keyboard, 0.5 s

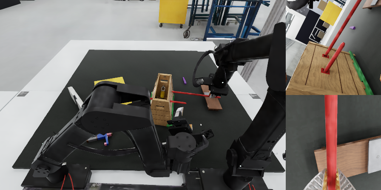R 313 458 535, 3 97 25, 19 -25 95, 7. L 159 444 382, 29 0 96, 49 86 -15, 90. Camera 563, 0 65 76, 100 0 0

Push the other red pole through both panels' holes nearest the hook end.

R> a11 w2 x7
